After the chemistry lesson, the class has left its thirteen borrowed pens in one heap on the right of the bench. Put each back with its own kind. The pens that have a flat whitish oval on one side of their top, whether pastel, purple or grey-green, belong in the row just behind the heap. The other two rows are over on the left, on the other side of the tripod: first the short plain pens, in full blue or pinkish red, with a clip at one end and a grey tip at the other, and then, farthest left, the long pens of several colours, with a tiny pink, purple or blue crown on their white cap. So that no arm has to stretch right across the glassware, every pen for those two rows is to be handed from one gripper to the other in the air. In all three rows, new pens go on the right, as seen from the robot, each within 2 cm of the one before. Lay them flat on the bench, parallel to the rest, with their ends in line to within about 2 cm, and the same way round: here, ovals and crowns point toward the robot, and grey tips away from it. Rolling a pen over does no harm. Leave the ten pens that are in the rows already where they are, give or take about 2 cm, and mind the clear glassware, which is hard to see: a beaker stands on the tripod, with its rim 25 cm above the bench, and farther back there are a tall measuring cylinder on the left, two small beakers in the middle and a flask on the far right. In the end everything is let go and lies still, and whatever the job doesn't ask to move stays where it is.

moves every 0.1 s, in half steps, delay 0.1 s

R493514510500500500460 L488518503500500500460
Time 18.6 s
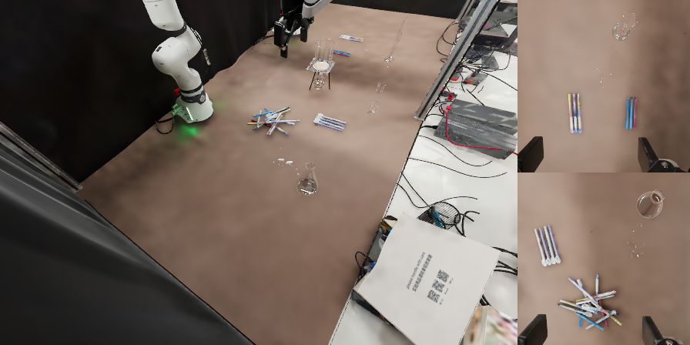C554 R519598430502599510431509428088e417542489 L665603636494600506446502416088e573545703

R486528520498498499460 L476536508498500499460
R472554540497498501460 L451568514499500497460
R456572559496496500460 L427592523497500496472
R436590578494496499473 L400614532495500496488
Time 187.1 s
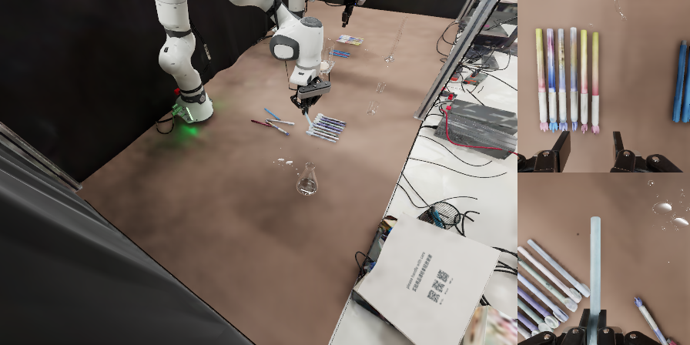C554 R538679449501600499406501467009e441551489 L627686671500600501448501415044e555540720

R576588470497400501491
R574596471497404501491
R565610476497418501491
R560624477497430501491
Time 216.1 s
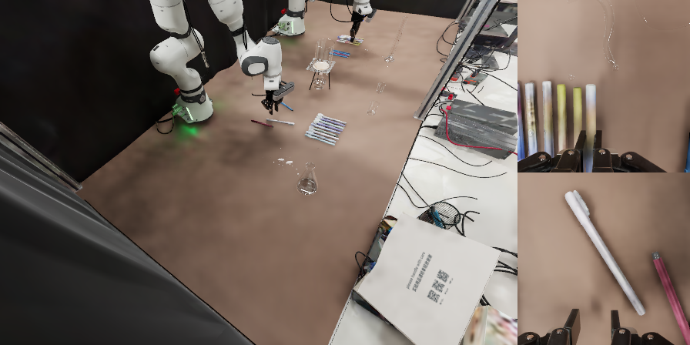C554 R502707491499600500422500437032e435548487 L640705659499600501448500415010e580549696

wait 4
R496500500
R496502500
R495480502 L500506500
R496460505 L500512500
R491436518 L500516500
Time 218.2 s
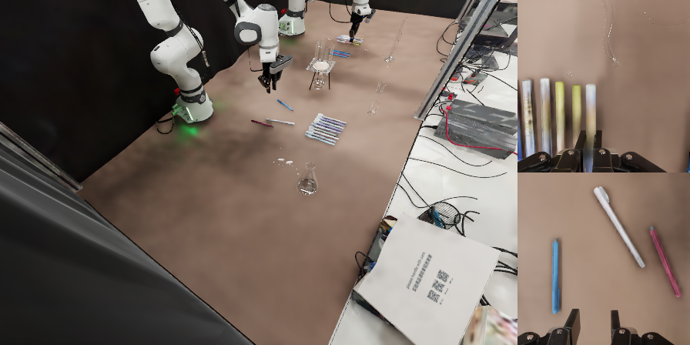C554 R500683503500600497422498437032e409541511 L639707659500600500448500415010e580549695

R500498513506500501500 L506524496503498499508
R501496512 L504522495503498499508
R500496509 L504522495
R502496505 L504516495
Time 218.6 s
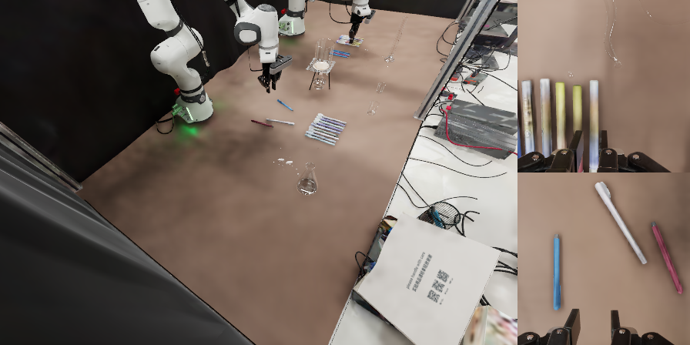C554 R500684505499600499422499437032e408541511 L639709660500600500448500415017e581550694

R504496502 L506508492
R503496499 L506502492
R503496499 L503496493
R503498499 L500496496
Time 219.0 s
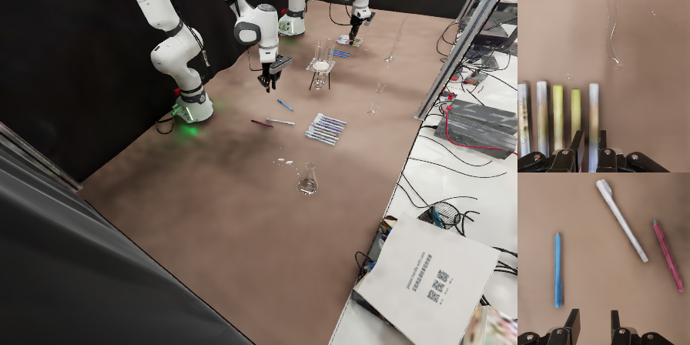C554 R500683505499600500422499437032e408541511 L640710659500600501448501414017e583551693

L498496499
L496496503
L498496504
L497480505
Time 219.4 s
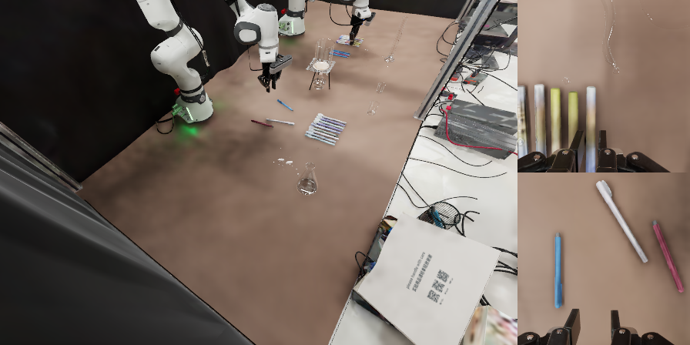C554 R500683505500600500422500437032e408541511 L640710658500600501449501414017e582551693

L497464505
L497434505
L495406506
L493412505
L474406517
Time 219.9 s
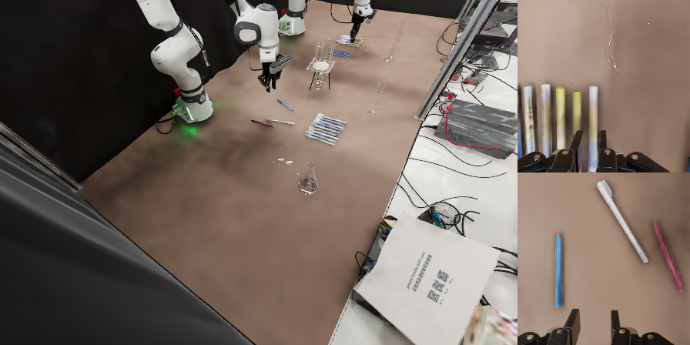C554 R500683505500600500422500437032e408541511 L641703658500600502449501414017e579548696

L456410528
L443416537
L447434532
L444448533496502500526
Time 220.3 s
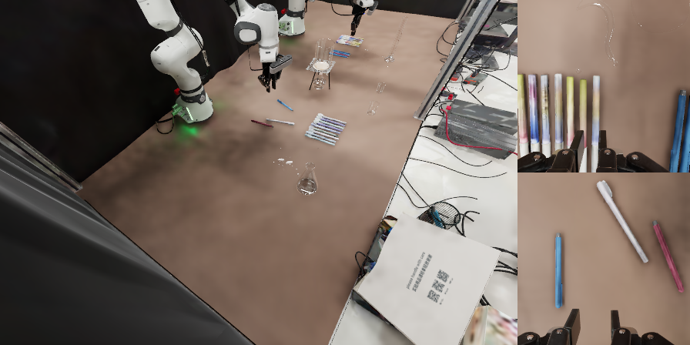C554 R500683505500600500422500437032e408541511 L638693660500600502449501414017e571544705

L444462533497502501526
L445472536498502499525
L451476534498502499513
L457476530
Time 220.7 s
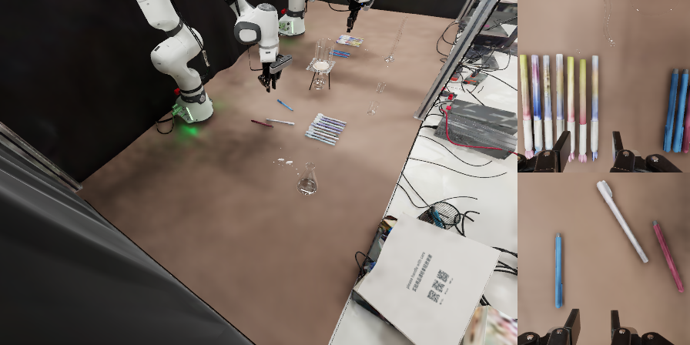C554 R500683505500600500422500437032e408541511 L632690663499600501449501414044e565542711

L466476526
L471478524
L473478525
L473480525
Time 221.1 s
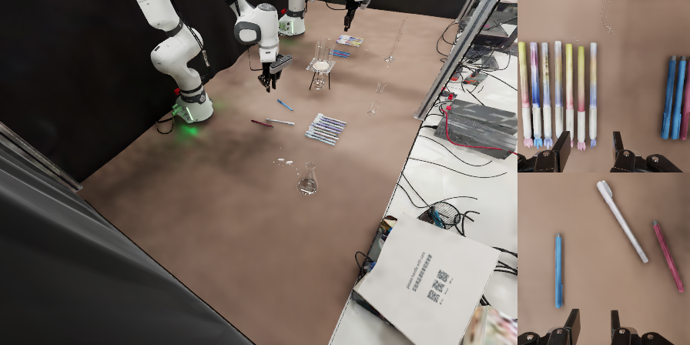C554 R500683505500600500422500437032e408541511 L629689664499600501448500414044e562541714

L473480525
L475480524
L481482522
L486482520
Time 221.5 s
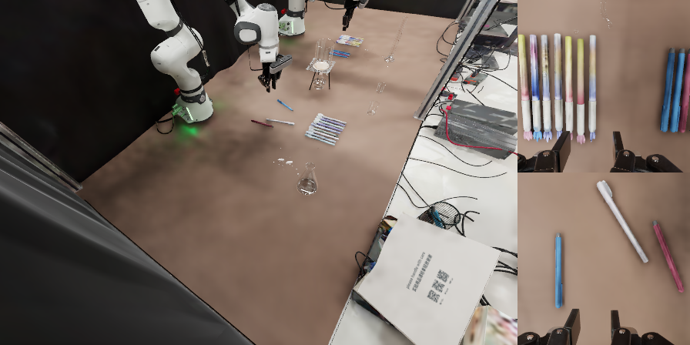C554 R500683505500600500422500437032e408541511 L626688665499600501448500414044e560541716

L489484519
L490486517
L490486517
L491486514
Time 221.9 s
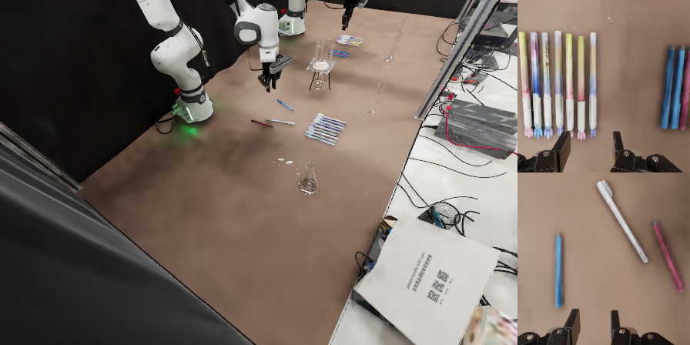C554 R500683505500600500422500437032e408541511 L626688666499600501448500414044e558541718

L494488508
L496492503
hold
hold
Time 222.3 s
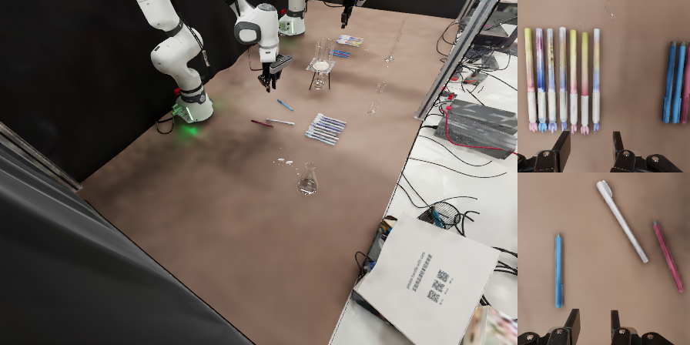C554 R500683505500600500422500437032e408541511 L625686668500600500448500414044e556541721

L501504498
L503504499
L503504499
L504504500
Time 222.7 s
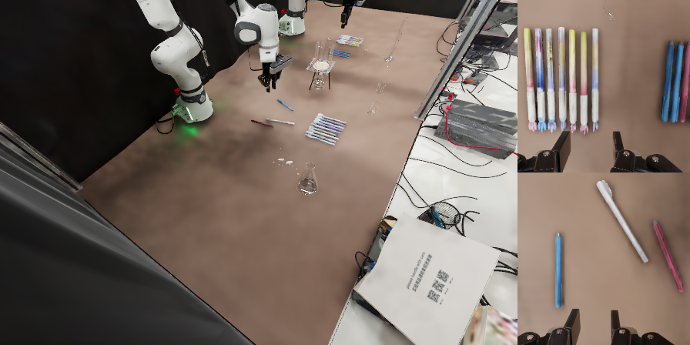C554 R500683505499600500422500437032e408541511 L624686668500600500448500415044e555541721

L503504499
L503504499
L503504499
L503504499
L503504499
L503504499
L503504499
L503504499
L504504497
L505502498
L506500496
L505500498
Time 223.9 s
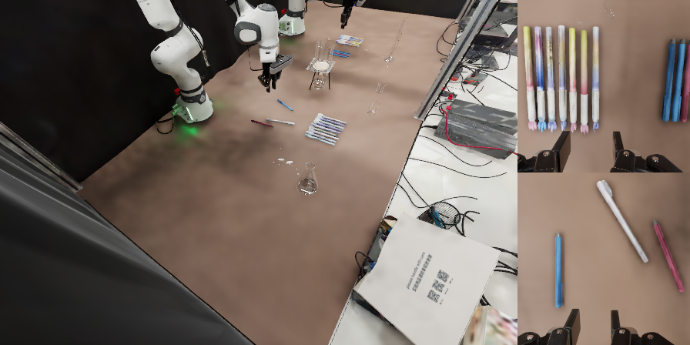C554 R500683505499600500422500437032e408541511 L625686668500600500448500415044e556541720

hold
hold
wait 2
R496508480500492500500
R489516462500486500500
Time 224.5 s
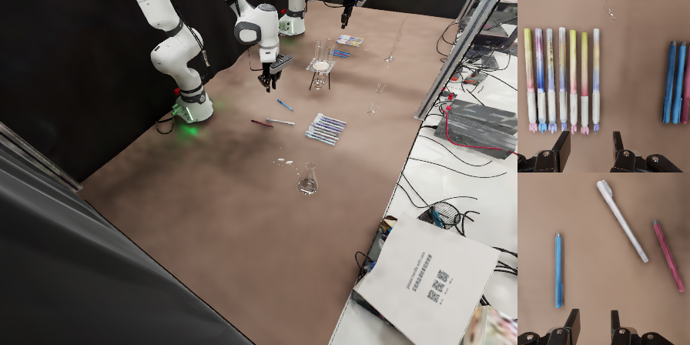C554 R500683505499600500422500437032e409541510 L625686668500600500448500415044e556541720

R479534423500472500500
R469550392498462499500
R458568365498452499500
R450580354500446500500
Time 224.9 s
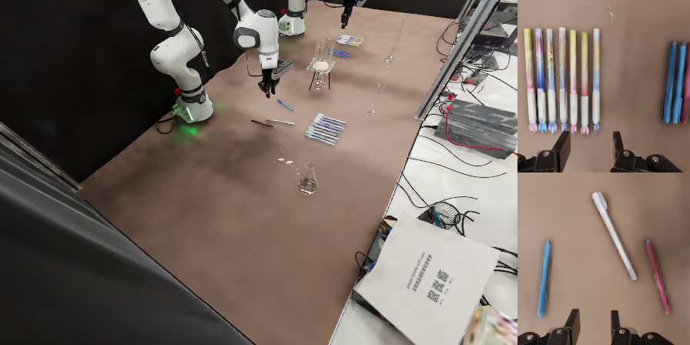C554 R498687492499600499434499425032e413541506 L625686668500600500448500415044e556541720

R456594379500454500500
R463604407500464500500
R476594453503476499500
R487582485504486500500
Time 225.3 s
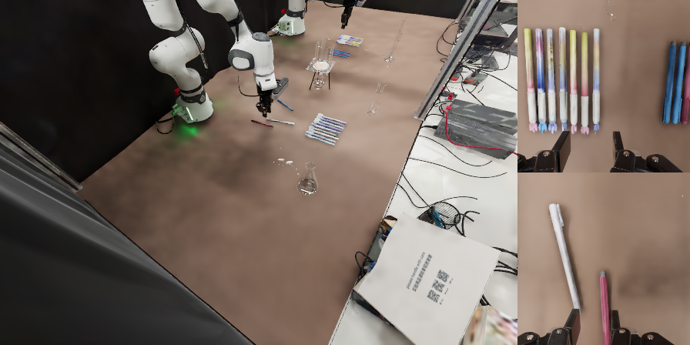C554 R492701473499600498450498413032e422543494 L625686668500600500448500415044e556541720

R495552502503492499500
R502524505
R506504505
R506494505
